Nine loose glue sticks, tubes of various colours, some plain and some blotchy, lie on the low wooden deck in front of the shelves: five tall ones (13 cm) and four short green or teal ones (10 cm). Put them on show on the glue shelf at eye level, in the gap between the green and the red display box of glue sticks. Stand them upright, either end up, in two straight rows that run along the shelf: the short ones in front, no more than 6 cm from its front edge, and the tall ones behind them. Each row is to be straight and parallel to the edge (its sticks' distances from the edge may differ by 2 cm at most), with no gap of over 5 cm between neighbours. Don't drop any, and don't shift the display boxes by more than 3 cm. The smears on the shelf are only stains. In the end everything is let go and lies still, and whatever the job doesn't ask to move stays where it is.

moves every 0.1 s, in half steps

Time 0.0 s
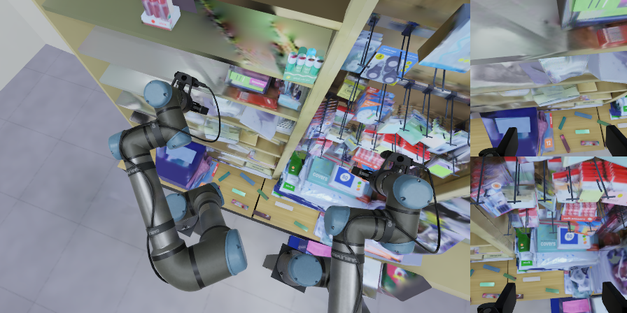C569 R621715317521588542592498460087 L461713389520587545591501459088

L491506508497498499500
L465522526492492497500
L425548554484482494500
L380574575477472488500
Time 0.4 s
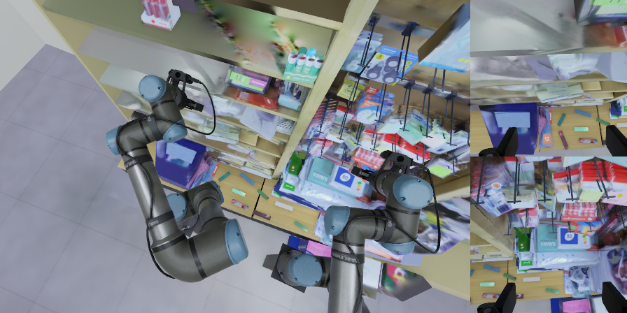C569 R621715317521588542592498460087 L452719395519589541594496466088

L338602584471462484500
L301628578467456479500
L273654559463450474500
L253678531463446468500
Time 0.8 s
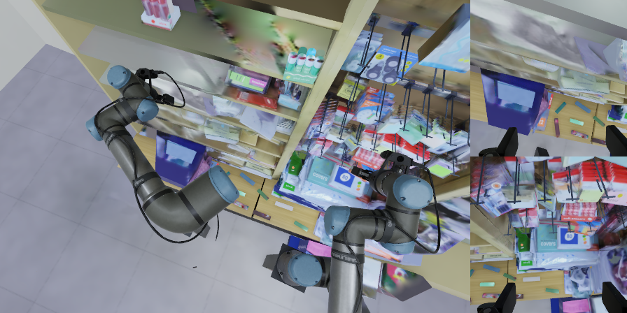C569 R621715317521588542592498460087 L416743407522594527597478496088

L339618510476464480500
L338626486477464477500
L323652458477458471500
L342636461480462474500
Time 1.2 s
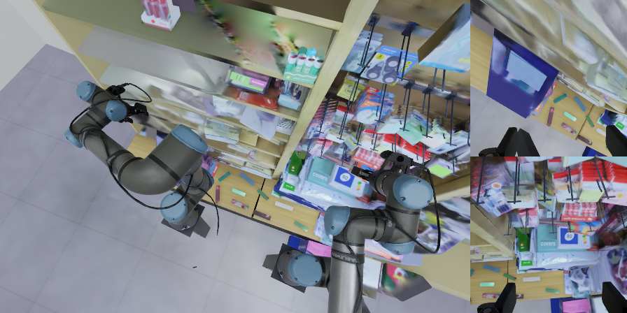C569 R621715317521588542592498460087 L383770404532593519589463526088

L361634439482462473500
L363650417480460469500
L329702375477446456500
L372684372483452459500
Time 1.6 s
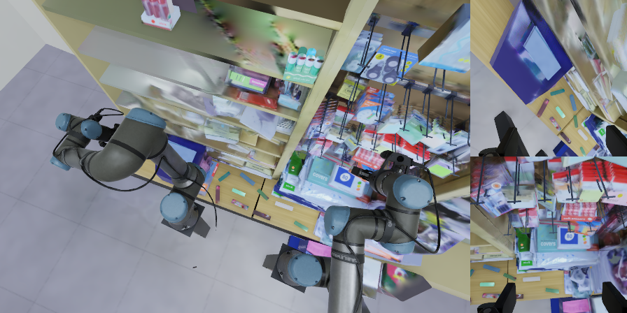C569 R621715317521588542592498460087 L357798387547586518569451553088

L406662377487458464500
L438632394492466471500
L460600417494474476500
L479560450498484486500
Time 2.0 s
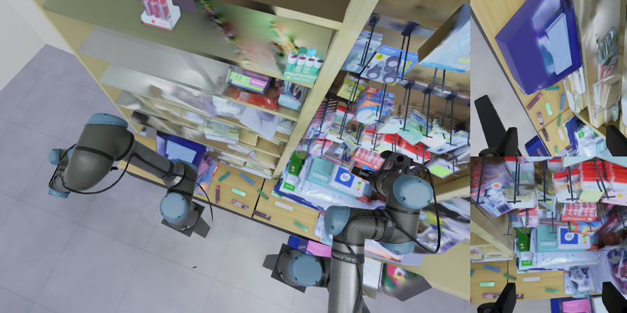C569 R621715317521588542592498460087 L346821369557578525547444568088

L491526480499492494500
L498506494
hold
hold
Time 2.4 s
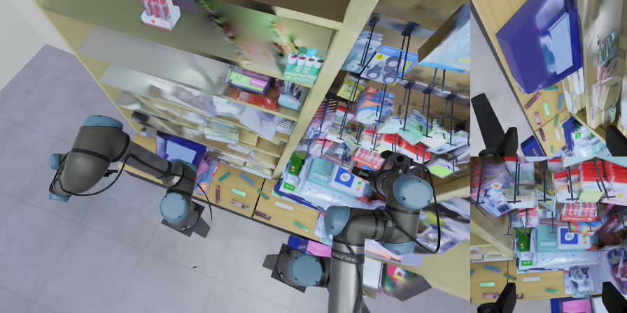C569 R621715317521588542592498460087 L345823367558577526545443569088

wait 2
R498512510498498501500
R490546539492492501500
R476600577484484503500
R460656606475476506500
R444706613468470507500
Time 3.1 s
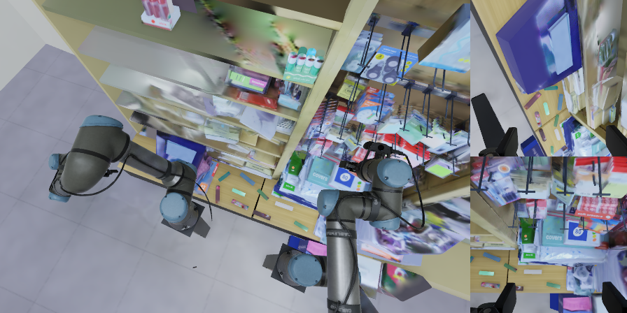C569 R616734331515593534595496470087 L345823367558577526545443569088

R431748603465464509500
R418780578461460510500
R411794540460460513500
R408794498458460514500
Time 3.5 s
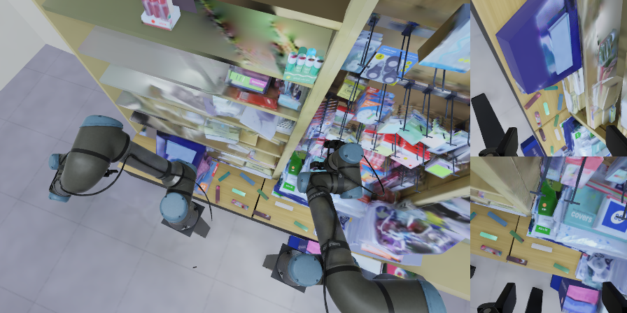C569 R601785343502599512600498495087 L345823367558577526545443569088

R412778457460462513500
R422750424462464512500
R434712406466468512500
R449666404472474510500
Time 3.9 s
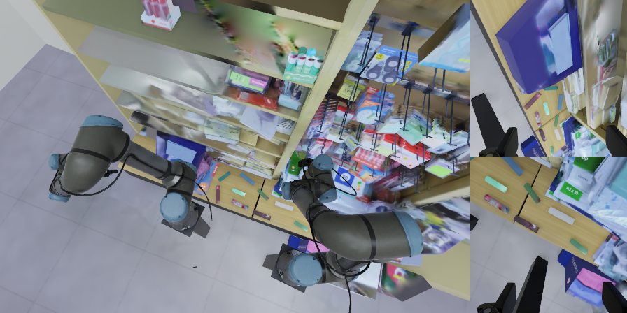C569 R588829330494599489598507517087 L345823367558577526545443569088

R463618418478480509500
R478570444487488505500
R491530473494494502500
R497508493
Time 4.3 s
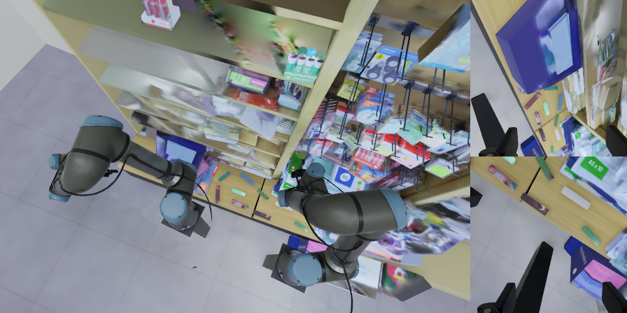C569 R584841321492598480597512523087 L345823367558577526545443569088

hold
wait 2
R499504503
R494516516500496500500
R485534532503490501500
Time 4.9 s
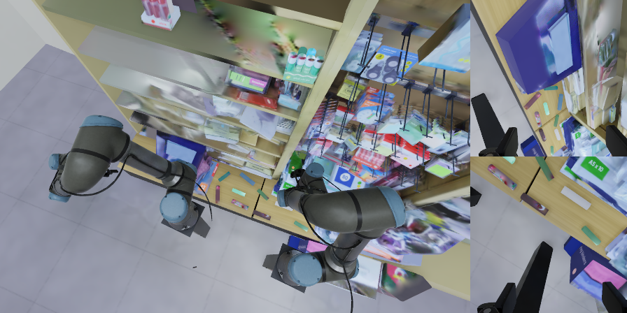C569 R583843322493598480596512524087 L345823367558577526545443569088

R474556550505482502500
R464576559508478503500
R456596564510474502500
R449614565510470502500
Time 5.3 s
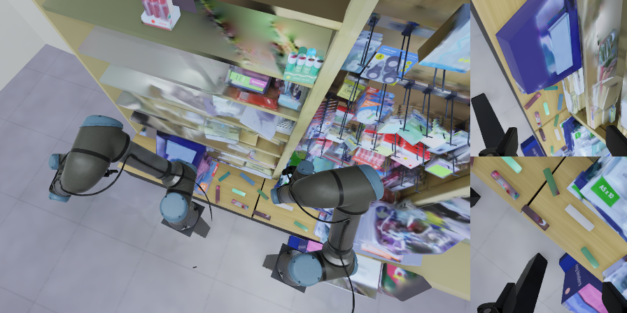C569 R577857333494599484592512538087 L345823367558577526545443569088

R443632561510466502500
R438650553510464504500
R436664538512462503500
R438672522512462503500
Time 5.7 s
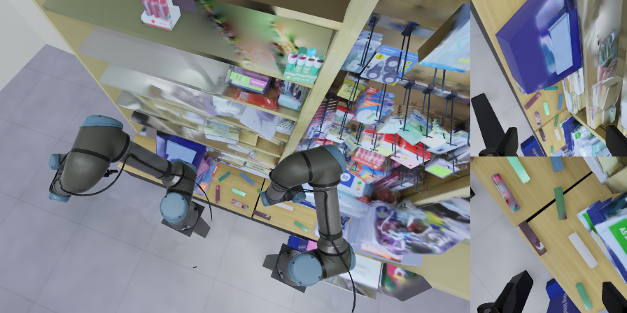C569 R565884342494599490580510559087 L345823367558577526545443569088

R442676503512460503500
R448678485512460503500
R457674466512460502500
R466666451512462502500
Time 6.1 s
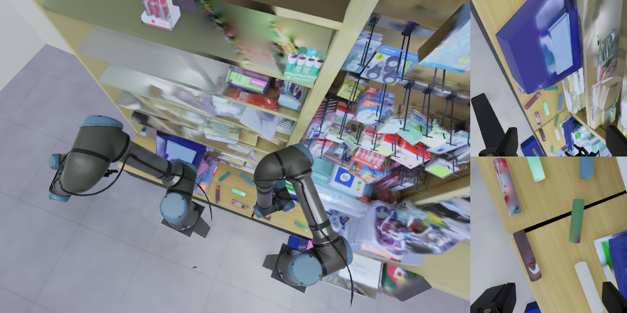C569 R556916338494600497563506578087 L345823367558577526545443569088

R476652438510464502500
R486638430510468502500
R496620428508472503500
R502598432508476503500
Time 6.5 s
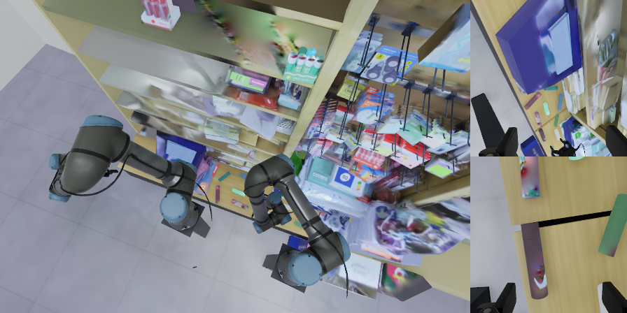C569 R554941326493600501546502589087 L345823367558577526545443569088

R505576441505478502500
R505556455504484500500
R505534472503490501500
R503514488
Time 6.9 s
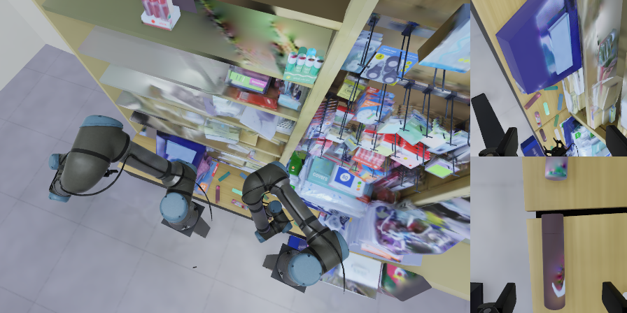C569 R555950318492600503537500593087 L345823367558577526545443569088

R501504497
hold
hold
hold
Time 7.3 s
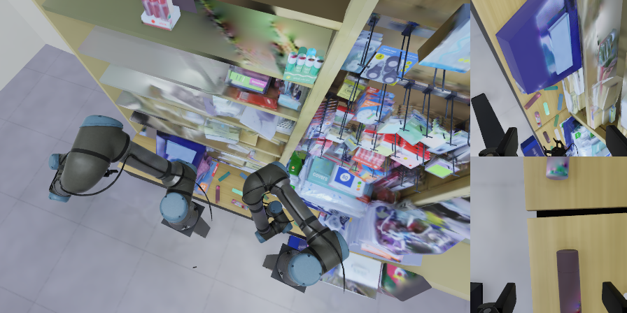C569 R555950318492600503537500593087 L345823367558577526545443569088

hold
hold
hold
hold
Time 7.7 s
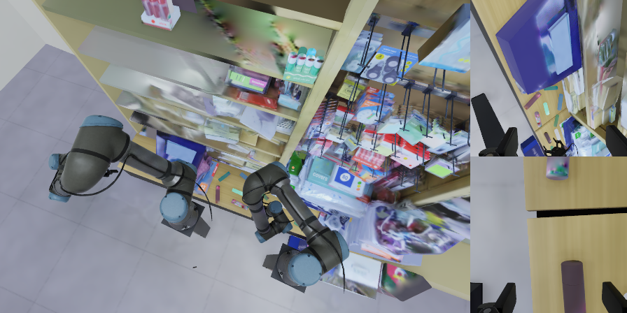C569 R555950318491600503537500593087 L345823367558577526545443569088

R512500502
R545500503499496498500
R581500502499492498500
R604500499502490499500
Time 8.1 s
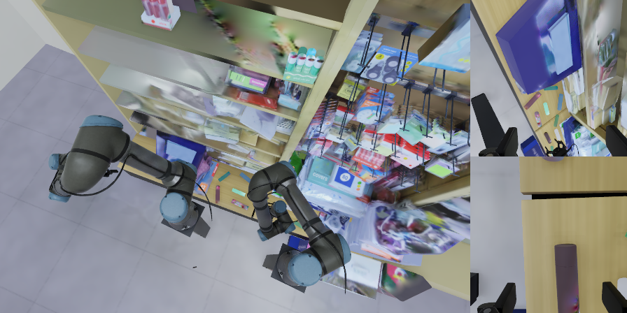C569 R565951318492600502534500594087 L345823367558577526545443569088

R601498496503490501500
R571498494501492502500
R536498493
R508498499
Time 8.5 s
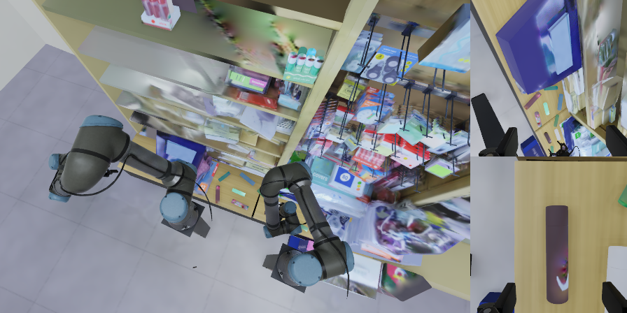C569 R576951317491600502530500595087 L345823367558577526545443569088

hold
hold
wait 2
R493504503500502500468
R487512505499502498468
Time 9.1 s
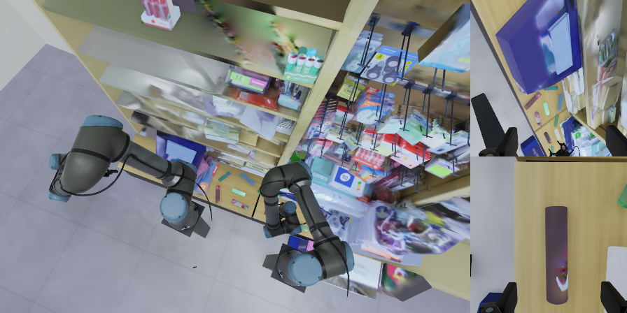C569 R576951318491600503531500595078 L345823367558577526545443569088

R483520507501500497470
R486522504501500497486
R486522504
R486520504
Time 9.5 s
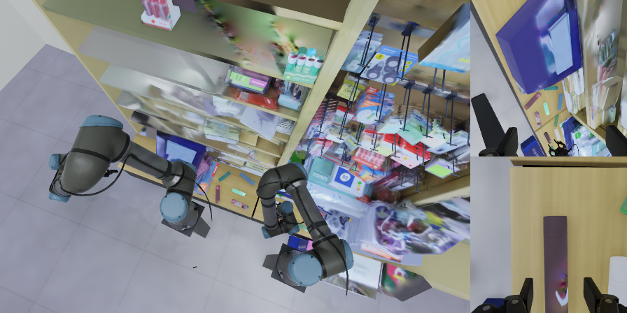C569 R573954319492600503531499595055 L345823367558577526545443569088

R486522504
R488522503
R490524502
R490524502
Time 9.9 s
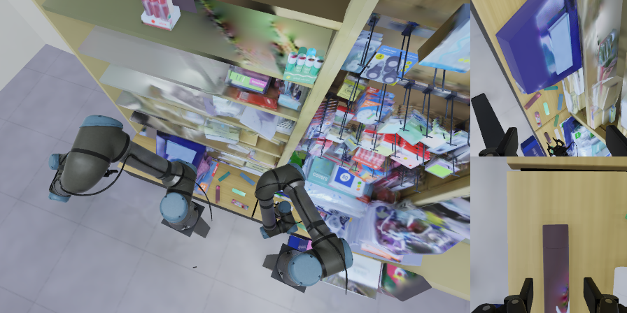C569 R570958320492600503531499595055 L345823367558577526545443569088

R492526501
R492526501
R494526501
R494524501
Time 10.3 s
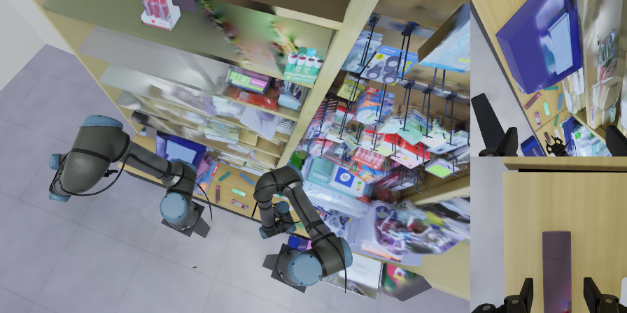C569 R568962320492600503531499595055 L345823367558577526545443569088

R498522501
R500520500
R502514499
R501510497
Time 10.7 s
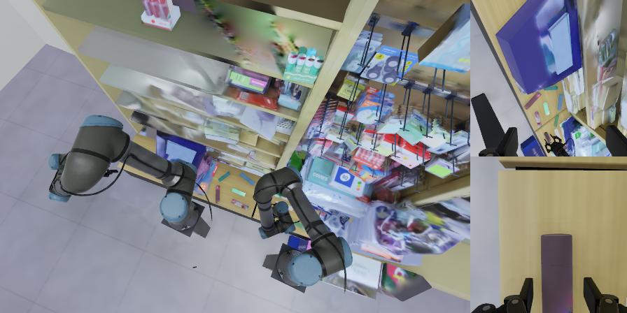C569 R568965320492600503531499595055 L345823367558577526545443569088

R501506497500500500460
R501506497500500500460
R502504499500500500460
R502504499500500500462
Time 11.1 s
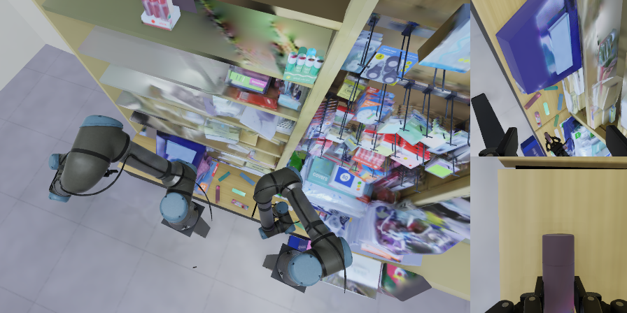C569 R568966320492600503531499595031 L345823367558577526545443569088

R502502499500500500469
R502502499500500500469
R502488499500500500469
R502474499
R499448503
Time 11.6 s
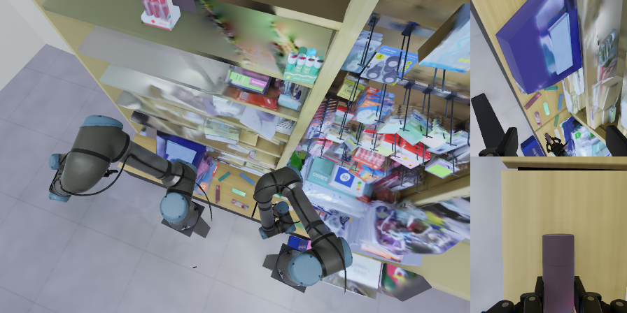C569 R568963320492600503531500595031 L345823367558577526545443569088

R494432507503502501490
R490416513504502505490
R485410515505504507490
R484420518505504507490
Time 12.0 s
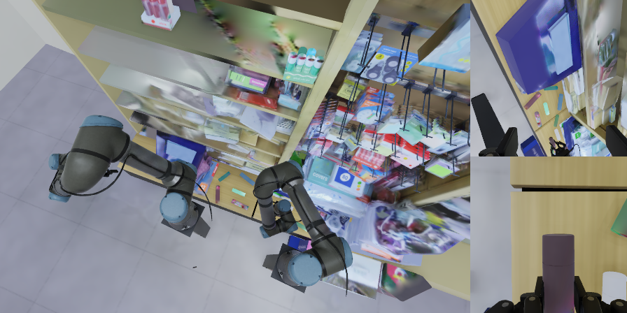C569 R566948322489599505533499595031 L345823367558577526545443569088

R485434515506504504490
R488454514
R491464510503502503490
R496482506
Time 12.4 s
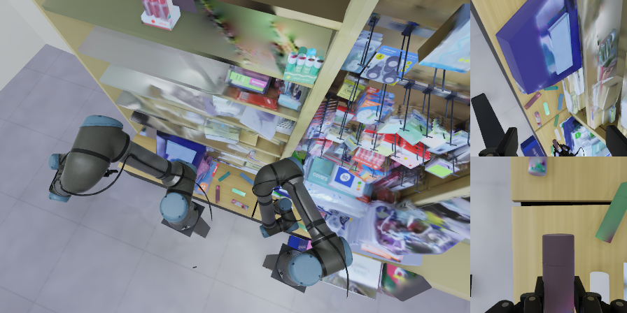C569 R564940324488599508534497594031 L345823367558577526545443569088

R498492501
hold
hold
R494480507501502502490
R489462511502504504490
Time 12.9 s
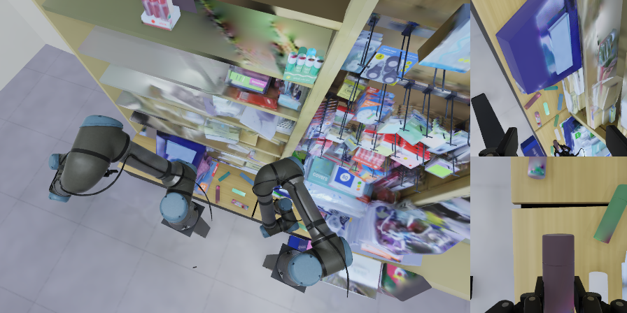C569 R564938324487599508535497594031 L345823367558577526545443569088

R479430522505506507490
R474416526508506508490
R467394534511508511490
R463388535511508511490
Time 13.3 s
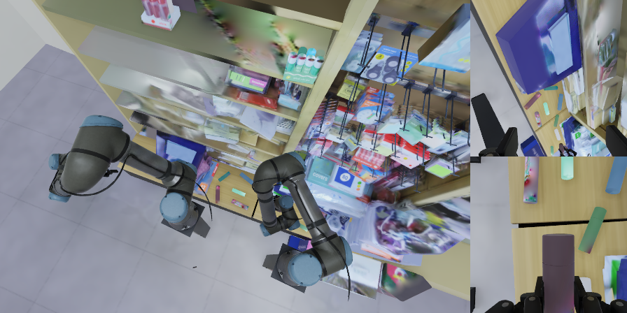C569 R559922329482597514539494592031 L345823367558577526545443569088

R459380537511510511490
R459382537511510511490
R461382536511510511490
R462382538512508512490
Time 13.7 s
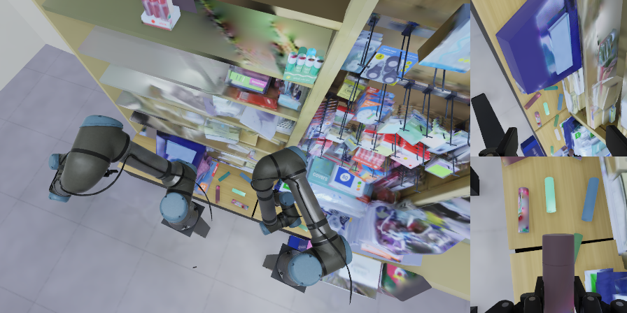C569 R552900336477595521546491589031 L345823367558577526545443569088

R460380539511508511490
R460380539511510511490
R457382538513510510490
R461382536513510510490
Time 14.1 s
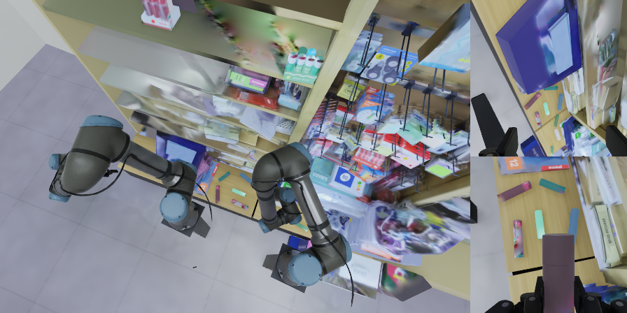C569 R544879343472591530551488585031 L345823367558577526545443569088

R459382537513508510490
R459382537511508511490
R458384535513508510490
R458382535513508510490
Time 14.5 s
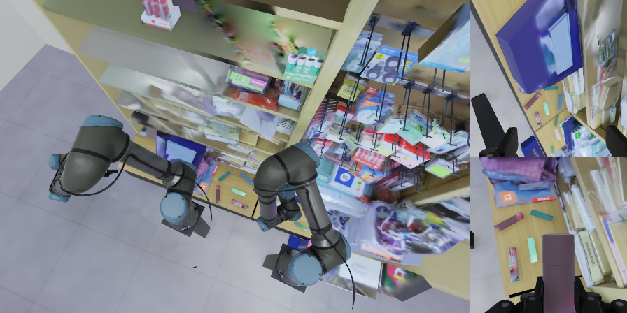C569 R537857349468587538557485581031 L345823367558577526545443569088

R458382535513508510490
R457382538513510510490
R459382537513510510490
R458382535515510509490
